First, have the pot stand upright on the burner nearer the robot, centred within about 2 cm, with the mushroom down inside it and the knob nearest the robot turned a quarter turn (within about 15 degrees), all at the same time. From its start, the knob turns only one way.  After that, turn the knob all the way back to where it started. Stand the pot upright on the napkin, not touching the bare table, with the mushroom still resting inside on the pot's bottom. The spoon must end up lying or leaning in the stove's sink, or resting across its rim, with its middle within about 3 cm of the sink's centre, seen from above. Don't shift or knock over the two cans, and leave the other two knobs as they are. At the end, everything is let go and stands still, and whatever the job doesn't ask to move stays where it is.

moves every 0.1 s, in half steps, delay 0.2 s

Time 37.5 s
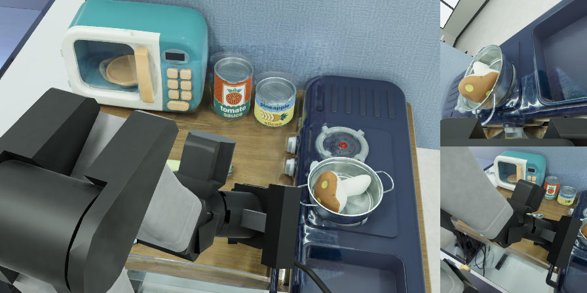C547 R528660362583545532490569429023

R493504502505498504490
R493504502505498504490
R493504502505498504490
R493504502
R493504502
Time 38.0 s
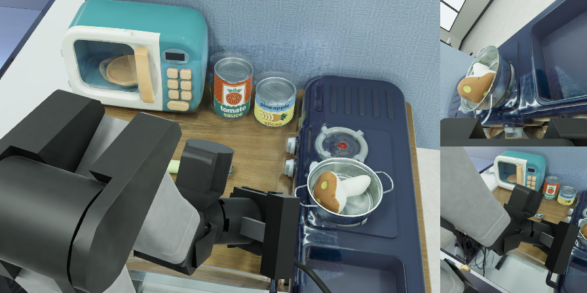C547 R528660362584544533490571430023

R493504502
R495502502
R496502501
R496502501
R496502501
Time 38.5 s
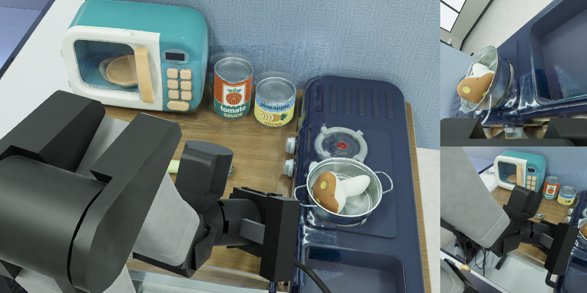C547 R527660362583544533489572431023

R497502501
hold
R497502501
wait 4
R497502501490498503490
R498502499482498504490
R497502501468498506490
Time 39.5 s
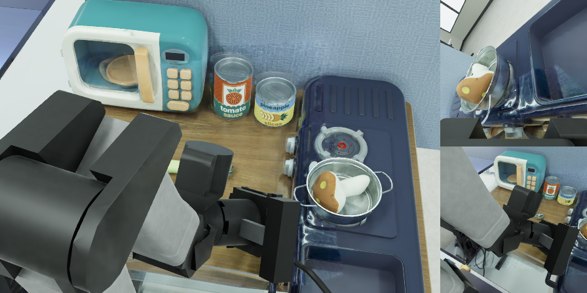C547 R527660363583545533489572431023

R498502499458498505490
R501502498452500505490
R501502498451498502490
R503502499451498502490
R503504499449498501490
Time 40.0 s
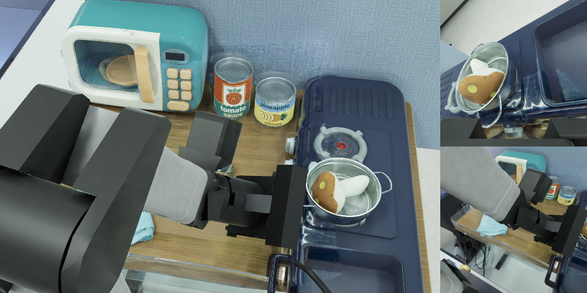C547 R527660363579558519483550415023

R503502499449496501490
R503504499449496501490
R503504499449496501490
R504502499449496501490
R504504501449494501490
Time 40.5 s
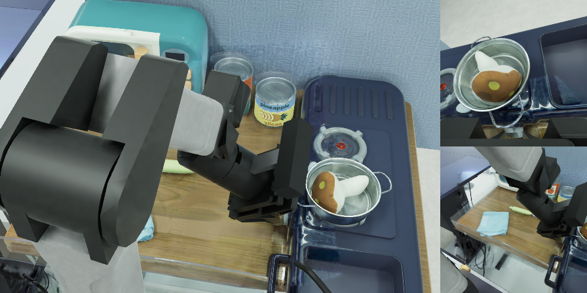C547 R527659363575566499481519404023

R504504501448494503490
R504504499446494503490
R504504501448494503490
R504504501448494503490
R504504501448492503490
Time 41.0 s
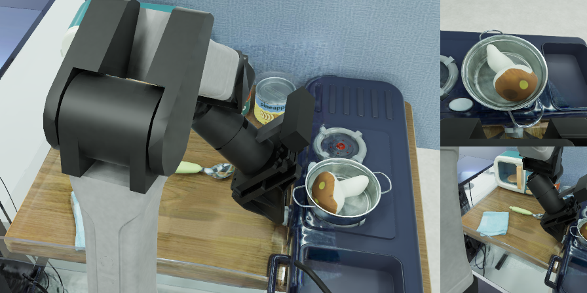C547 R527660363571566476481484403023

R505504504451492502490
R506504506451492502490
R506504506450492504490
R508502509452492505490
R507502511461492502490
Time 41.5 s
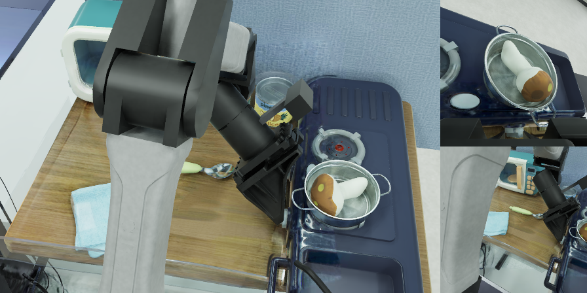C547 R527660362567558453484450415023

R509502511470492500490
R509502511482492498490
R509502511490492499490
R509502511492490497490
R509502511494490498490
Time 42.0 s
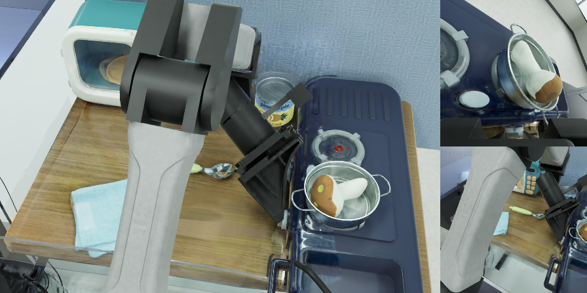C547 R527660362565551443486435425023

R509502511494490498490
R509502511494490498490
R507502511494490498490
R507502511494492498490
R508502509497492497490
R506502506499494497490
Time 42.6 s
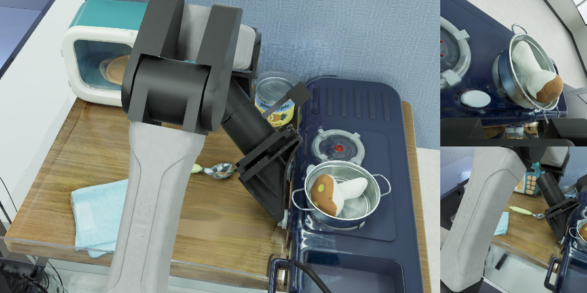C547 R527660362565550443487433427023

R503500503
hold
hold
hold
hold
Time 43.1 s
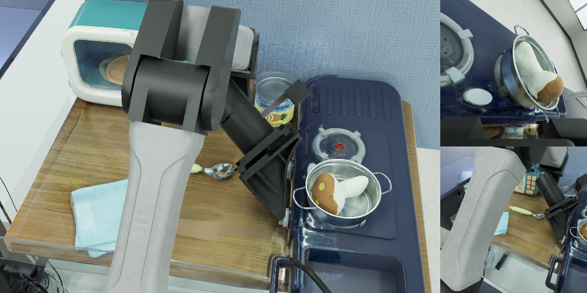C547 R527660363567548444488432428023

hold
hold
hold
R500500500502502501518
R500500500502502501518
R500500500502502501516
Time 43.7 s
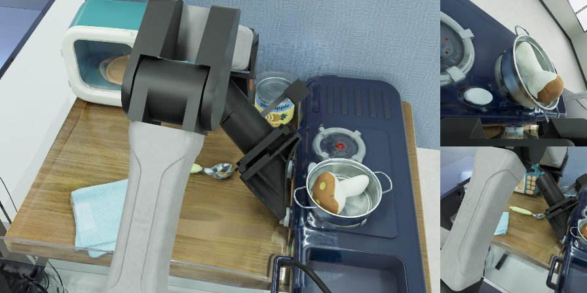C547 R527660363567548444489432428023

R500496494
R498496493
R500496494
R499496496
R499496496
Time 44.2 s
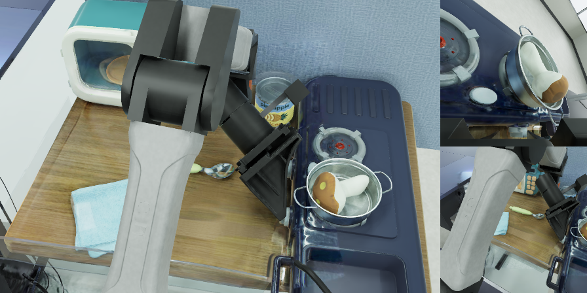C547 R528661364568549445489433427039

R482494496504502499500
R466494501507502498500
R461486503510500501500
R456480510513500505500
R470462519516496514500
R485444526519494519500
R500422538525486526500
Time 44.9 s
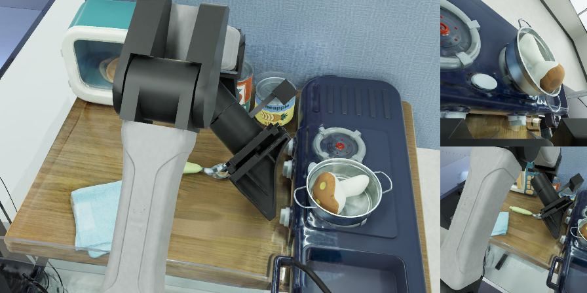C547 R523660365568550447491434426039

R508408549531482532500
R521400550533478534500
R530398542532476536500
R539410528529474538500
R544420519529470539500
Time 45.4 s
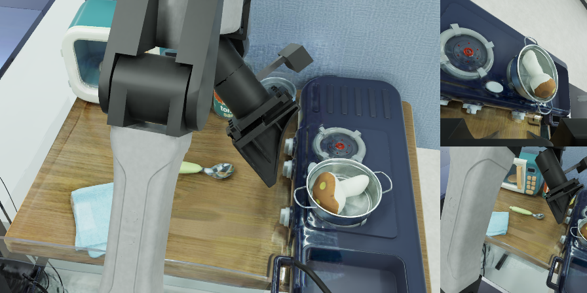C547 R525647373561570463507448415039

R551434507527470537500
R552442501528470535500
R543454498526472530500
R536462500524474527500
R527478503519478519500
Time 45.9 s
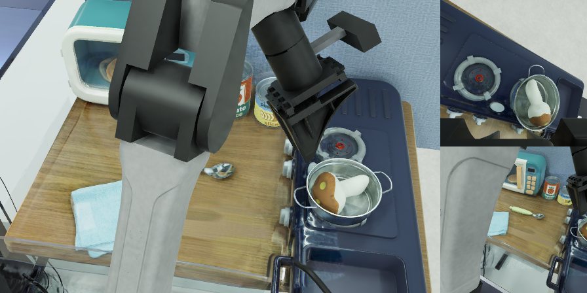C547 R536639374547587482526467409039

R524490504517482512500
R518502504513486505500
R510512497508490503500
R503514491503492503500
R505508491504496501500
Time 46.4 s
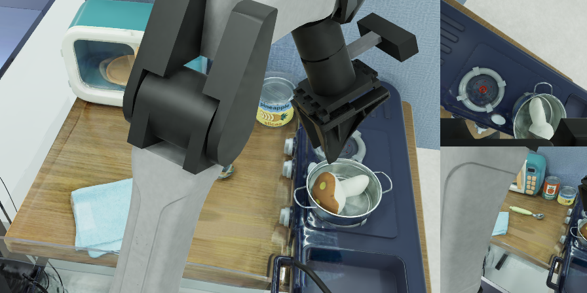C547 R541643375540591492536477409039

R505502491
R505502491
R504502493
R506504494
R507504492
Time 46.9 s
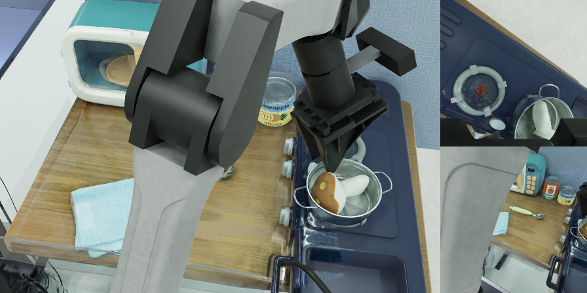C547 R542646375539592493537478410039

R507504492
R505498491
R503494492
R502494494
R504494495
